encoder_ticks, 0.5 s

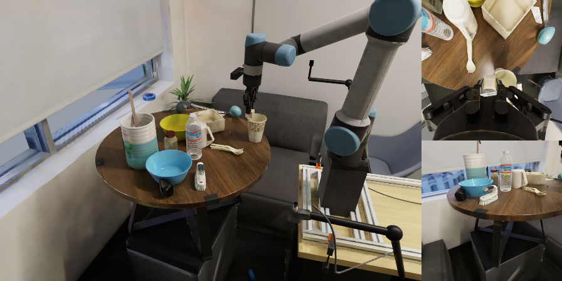R joints -205 -97 125 -118 -90 -13, 418 -47 176, 1 0 -100, -22 -98 0, 28. Camera 313 1155 733, 19 -84 -51, -97 -22 0
-286,948,3465,703,1027,1904,28

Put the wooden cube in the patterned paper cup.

-368,908,3490,722,1027,1822,0
